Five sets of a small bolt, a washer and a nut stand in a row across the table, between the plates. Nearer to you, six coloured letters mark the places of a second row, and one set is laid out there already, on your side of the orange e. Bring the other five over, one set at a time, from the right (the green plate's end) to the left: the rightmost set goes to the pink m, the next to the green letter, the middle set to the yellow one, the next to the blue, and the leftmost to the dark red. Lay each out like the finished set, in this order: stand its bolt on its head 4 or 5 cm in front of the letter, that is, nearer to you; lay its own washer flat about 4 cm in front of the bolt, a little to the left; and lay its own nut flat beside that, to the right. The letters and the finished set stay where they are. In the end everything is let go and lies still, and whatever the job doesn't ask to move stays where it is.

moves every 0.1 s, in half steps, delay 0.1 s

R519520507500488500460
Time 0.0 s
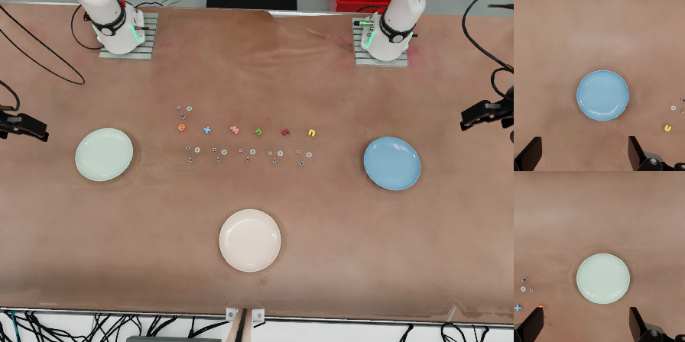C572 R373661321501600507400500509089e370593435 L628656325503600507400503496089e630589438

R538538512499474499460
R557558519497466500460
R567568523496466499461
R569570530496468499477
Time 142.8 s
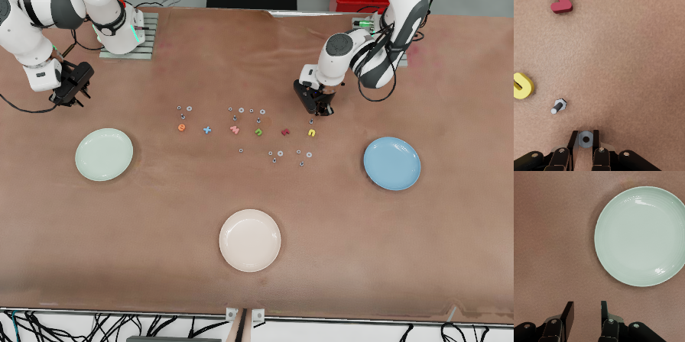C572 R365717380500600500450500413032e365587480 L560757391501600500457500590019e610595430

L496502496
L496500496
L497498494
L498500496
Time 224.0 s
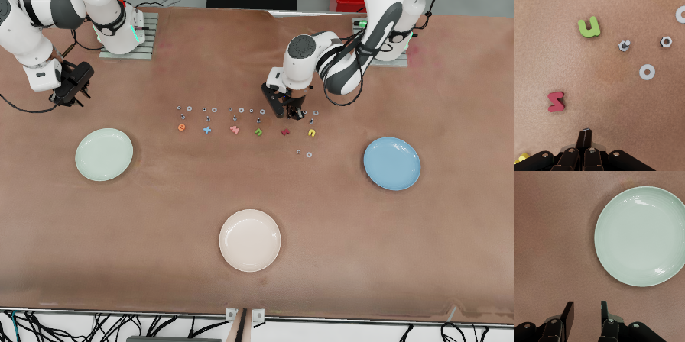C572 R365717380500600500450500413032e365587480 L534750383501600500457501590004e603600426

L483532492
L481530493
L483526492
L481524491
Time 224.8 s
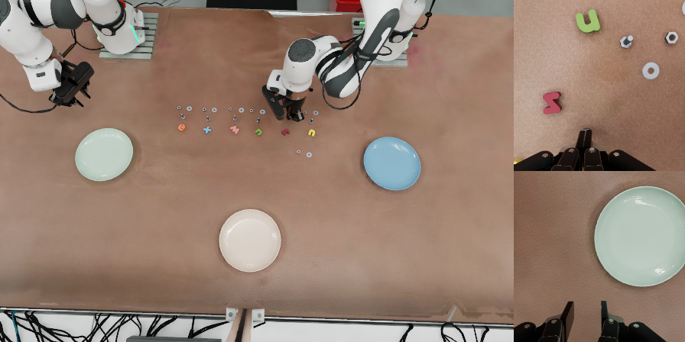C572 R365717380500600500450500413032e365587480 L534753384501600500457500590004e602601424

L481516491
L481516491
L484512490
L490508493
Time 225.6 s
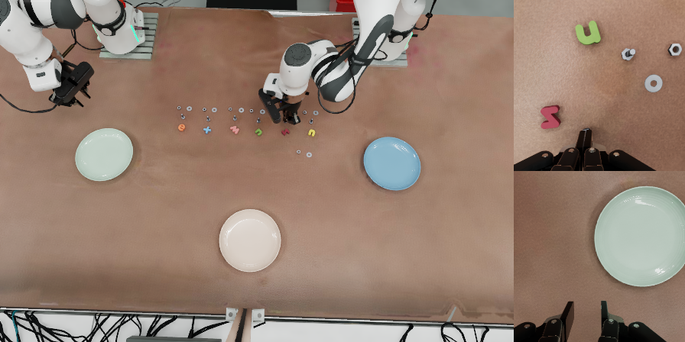C572 R365717380500600500450500413032e365587480 L531755382500600500457500590004e600604422

L506500503
L506500503
L506500503
L506500503
L506500503
L506500503
L506500503
L506500503
L506500503
L506498503
L506498503501500499529
L506496503501500499529
L506494503501500499528
L499490499500500500515
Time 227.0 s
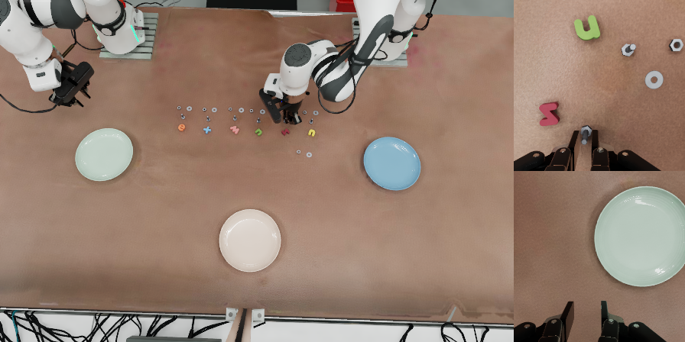C572 R365717380500600500450500413032e365587480 L532756383501600501457500590023e600604422

L494468494
L491450492
L498432479
L506418464
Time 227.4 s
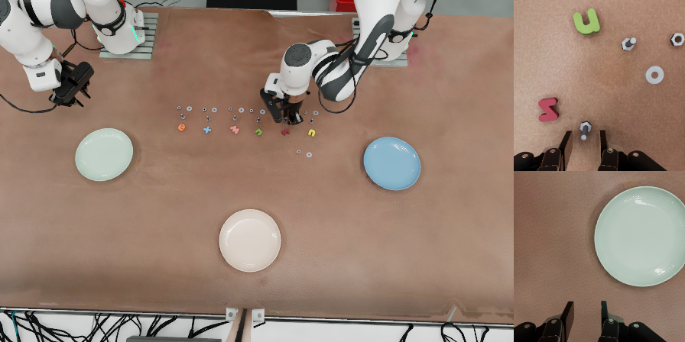C572 R365717380500600500450500413032e365587480 L533755383502600500457501590032e601603423

L519426443
L528442427
L528458427503500506500
L528472424503500506500
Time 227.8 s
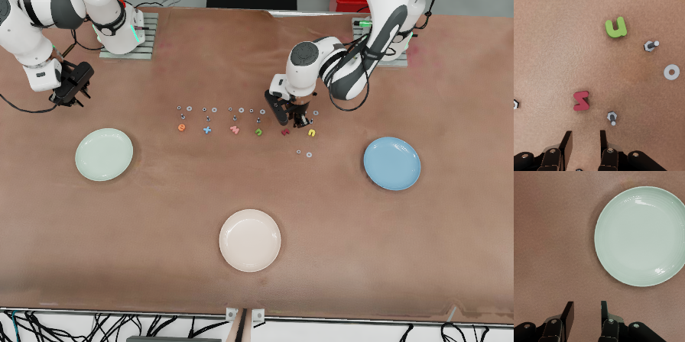C572 R365717380500600500450500413032e365587480 L539748373503600499457502590032e605600424

L528478422503502506500
L518480429503502506500
L518484426503502506500
L514488428504500507500
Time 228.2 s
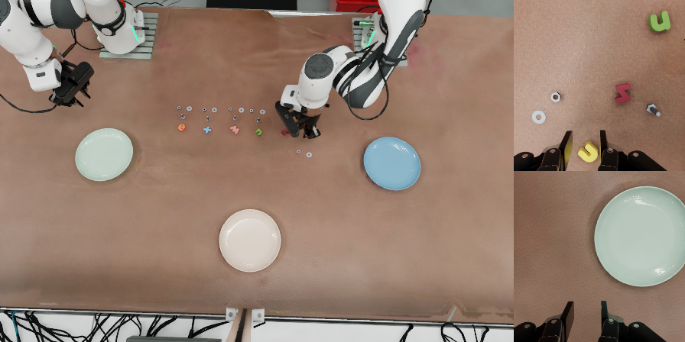C572 R365717380500600500450500413032e365587480 L547746363503600498457503590032e608600422

L510494432504500507500
L500496445506500506500
L492508456506502506500
L487514465506502506500
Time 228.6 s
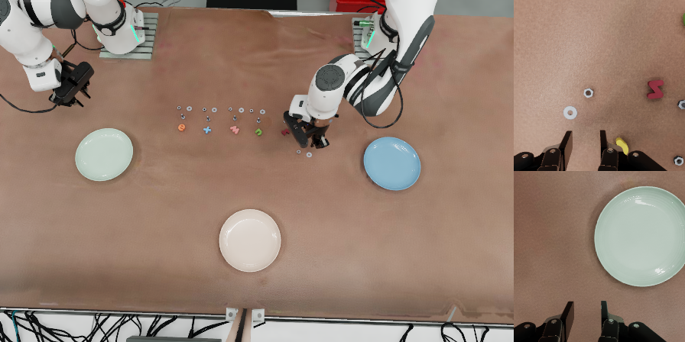C572 R365717380500600500450500413032e365587480 L552746355503600498456503590032e609601419

L484518471504502507500
L484518471504502507500
L484514471503502508500
L484510468502502507500
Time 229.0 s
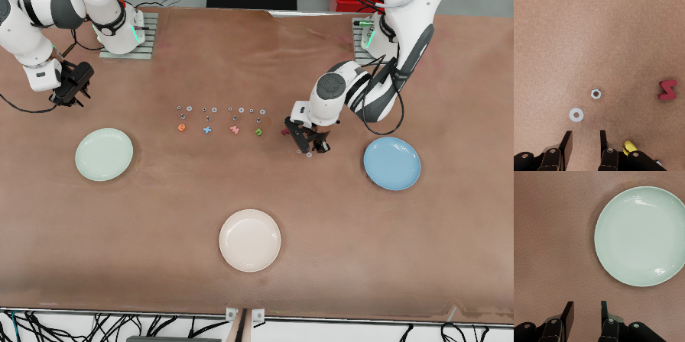C572 R365717380500600500450500413032e365587480 L553749353504600500456502590032e609603417

L484508468500502508500
L484508468500502508500
L482506469500502508500
L480504472500502508500
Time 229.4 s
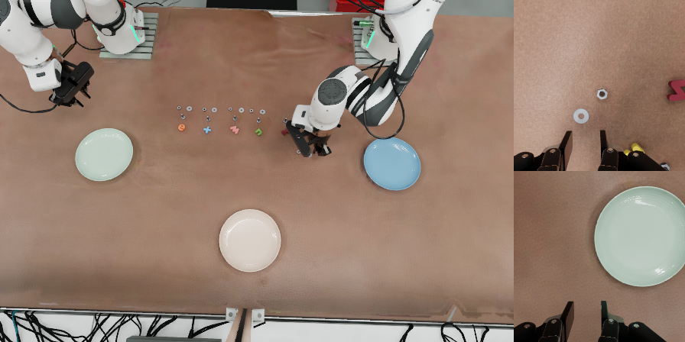C572 R365717380500600500450500413032e365587480 L554751352504600501456501590032e609604415

L477500475500502508500
L475498476500504508500
L477496478499504507500
L477496478499504507500
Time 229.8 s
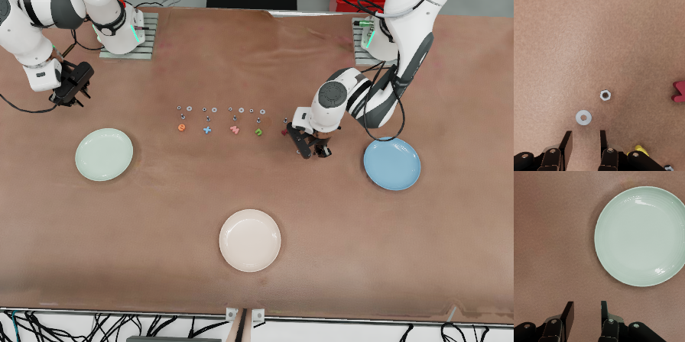C572 R365717380500600500450500413032e365587480 L554752351504600501456501590032e609605414

L480496483499502507500
L484498490500500506500
L489500497
L493500502
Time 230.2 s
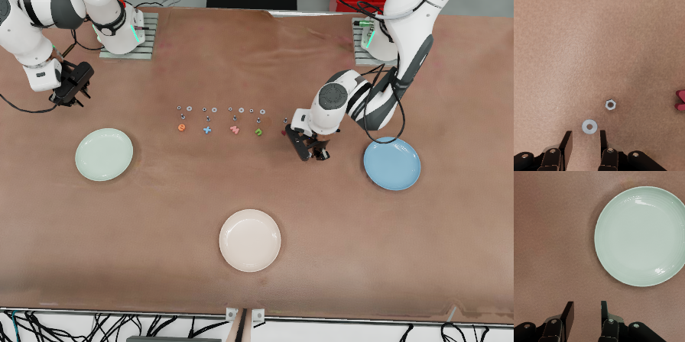C572 R365717380500600500450500413032e365587480 L552751348502600500457501590032e608606413

L496500504
L499498504
L499498504
hold
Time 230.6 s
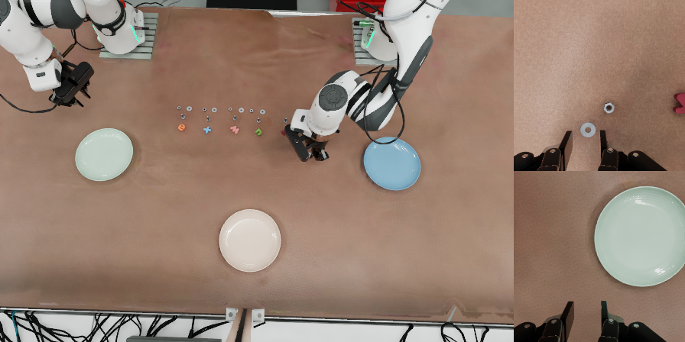C572 R365717380500600500450500413032e365587480 L551751348501600500457500590032e609606413

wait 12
L504504501
L504510501
L503514500
L501518499
L501522496
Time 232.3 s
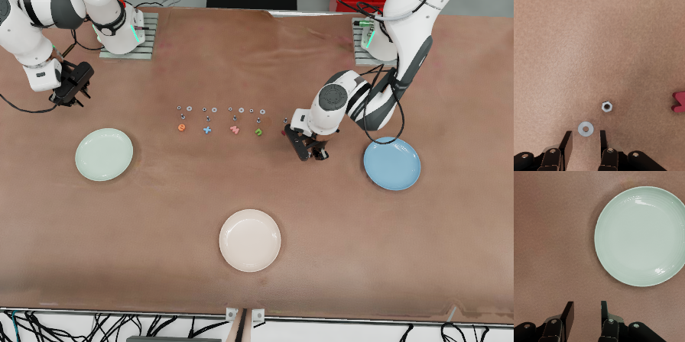C572 R365717380500600500450500413032e365587480 L551752349501600501457500590032e608606413

L500528494
L501528493
L500528492
L500524492
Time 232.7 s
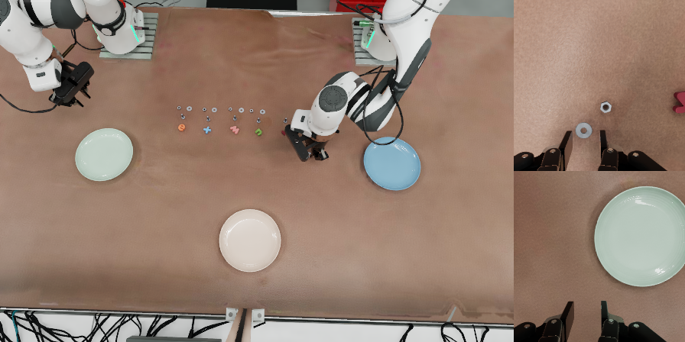C572 R365717380500600500450500413032e365587480 L551754350500600501457499590032e608607412

L498520490
L498516490
L498514490
L500514489
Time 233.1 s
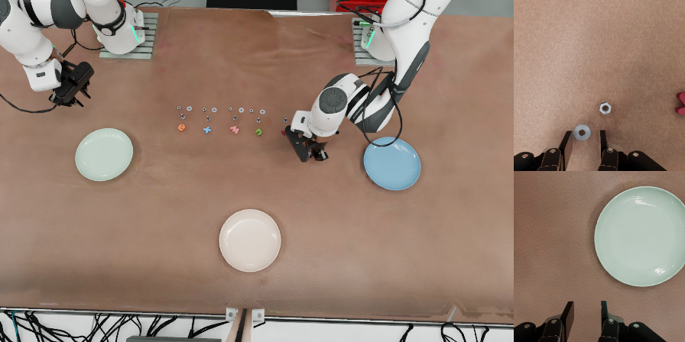C572 R365717380500600500450500413032e365587480 L551756350500600502457498590032e608608411

L500514489
L500514489
L497514489
L497514489
L498512490
L498510490
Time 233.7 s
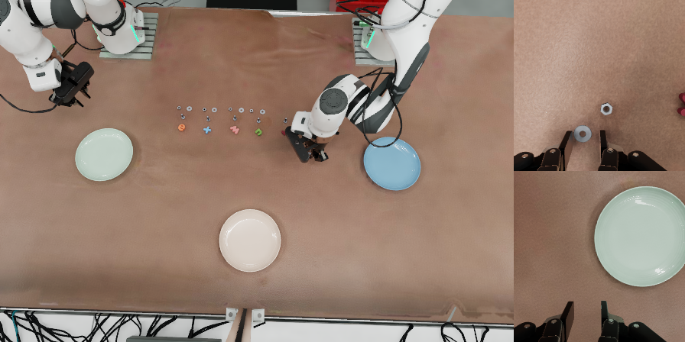C572 R365717380500600500450500413032e365587480 L551757350500600501457499590032e608608411

L497504492
L494500494
L497500497
hold
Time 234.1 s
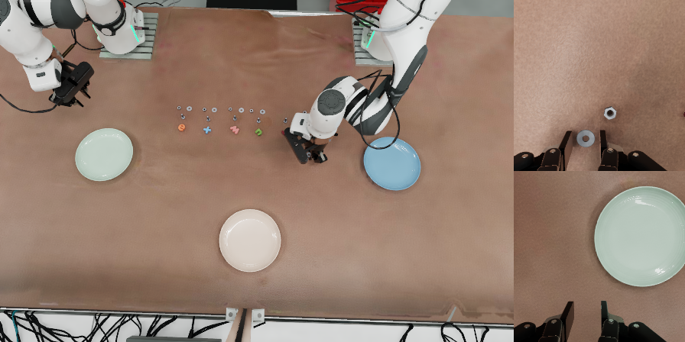C572 R365717380500600500450500413032e365587480 L551758349500600500457500590032e607609410

hold
hold
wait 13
L501500501500500500468
L501500501500500500468
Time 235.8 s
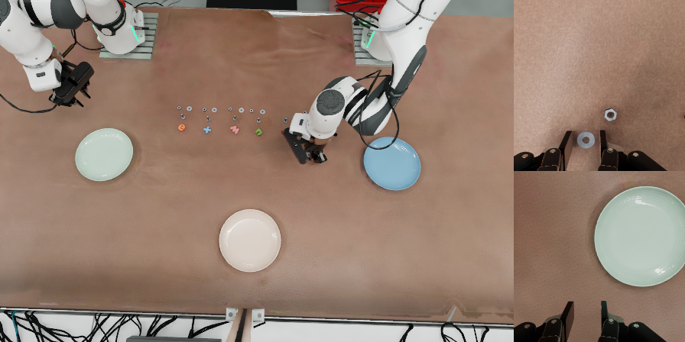C572 R365717380500600500450500413032e365587480 L551758348500600500457500590031e607609410

L503498503500500500470
L503496503500500500482
L501494501500500500482
L501494501500500500482
L501494501
L501494501
L501494501
L501494501
L501494501
L501494501
L501494501
L500494503
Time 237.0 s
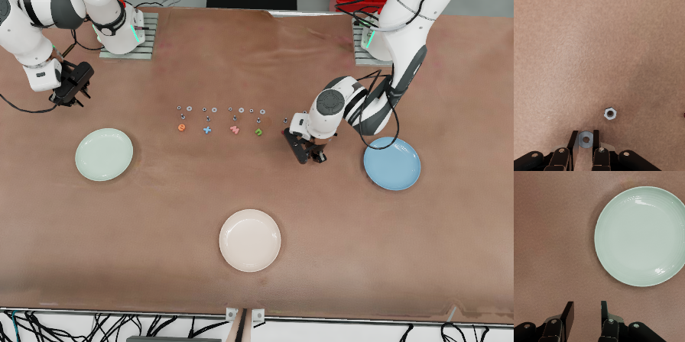C572 R365717380500600500450500413032e365587480 L551758349501600500457500590019e607609410

L499494501
L499494501
L499496501
L499496501
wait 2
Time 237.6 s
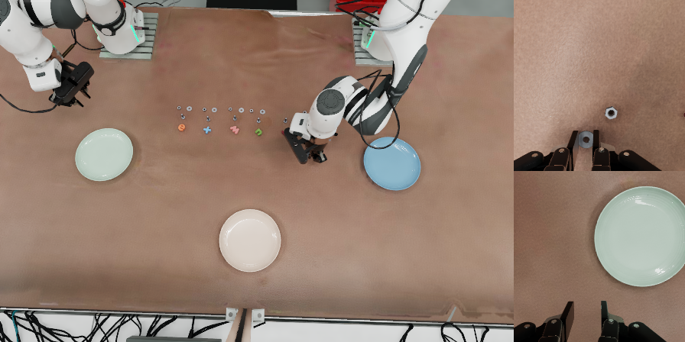C572 R365717380500600500450500413032e365587480 L551757348501600500457500590019e607609410

L499500504
L499500504
hold
hold
hold
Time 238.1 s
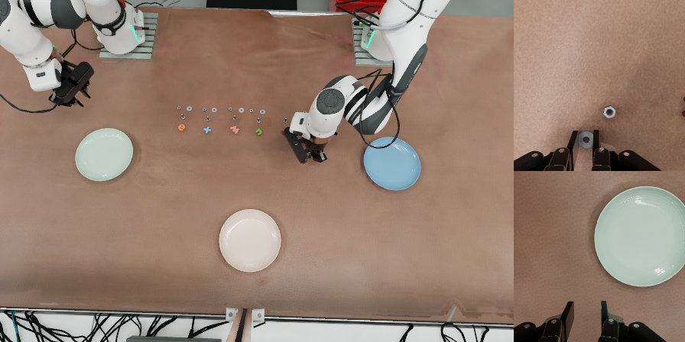C572 R365717380500600500450500413032e365587480 L551757349501600500457500590019e607608411

hold
L500486500
L500472500
L500448503
L499430507
L489434537
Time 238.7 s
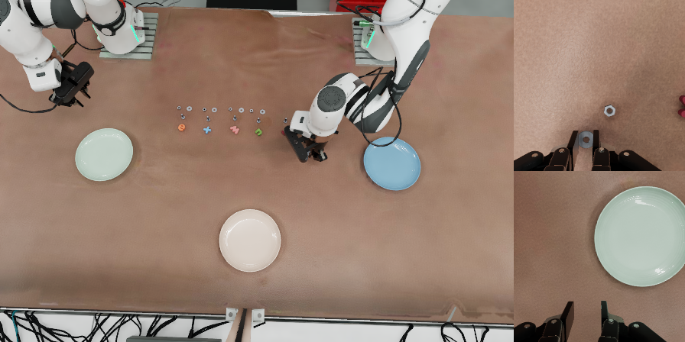C572 R365717380500600500450500413032e365587480 L551753348501600499457501590019e608607412

L482446565
L478466578
L475482590
L472492593
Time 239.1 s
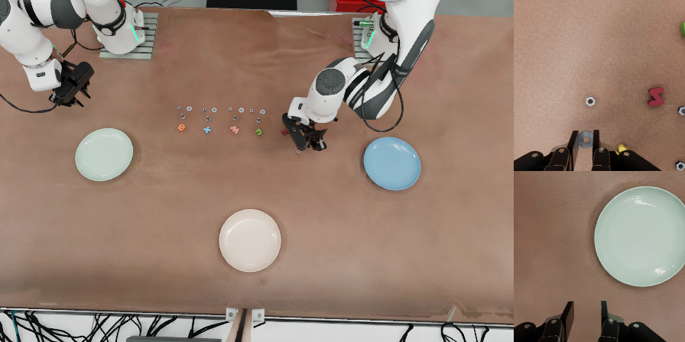C572 R365717380500600500450500413032e365587480 L548745357501600499458501591019e610601420

L471498580
L464498581
L461498581
L463496573500498506490
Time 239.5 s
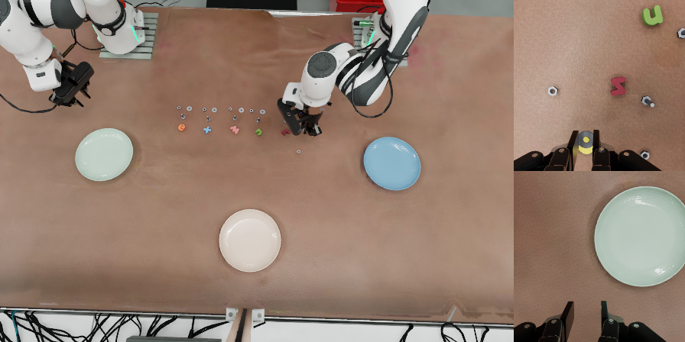C572 R365717380500600500450500413032e365587480 L545745370503600500458501591019e609598425

L462496577500498506490
L459494580500496506490
L462494572497496506490
L462504572497496506490
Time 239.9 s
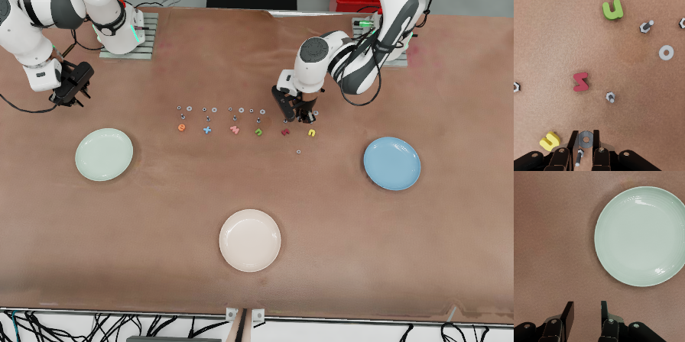C572 R365717380500600500450500413032e365587480 L542746380503600501458500591019e608597428

L465512566497498506490
L469514553
L475524532
L480530512
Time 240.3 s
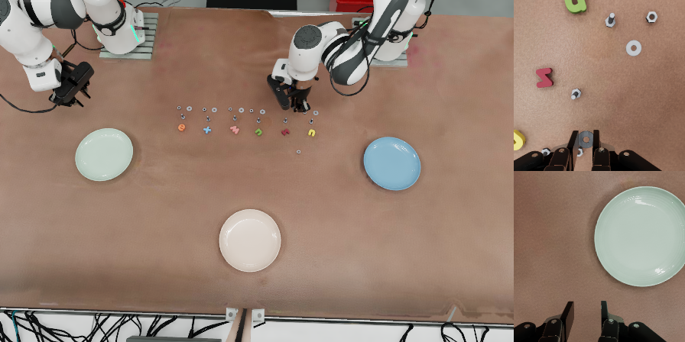C572 R365717380500600500450500413032e365587480 L538748392502600501457500590019e606596431

L482532499
L483538492
L480540492
L479540493
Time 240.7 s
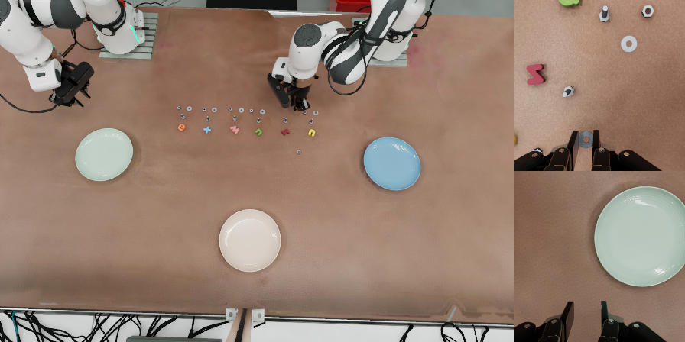C572 R365717380500600500450500413032e365587480 L539750392502600500457501590019e605597430

L477540495
L477538492
L476534491
L476530491
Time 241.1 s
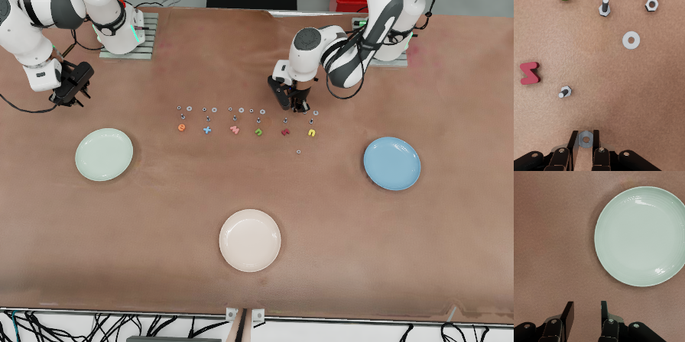C572 R365717380500600500450500413032e365587480 L539753393502600500457500590019e604598429

L474528489
L474524489
L474522489
L474522489
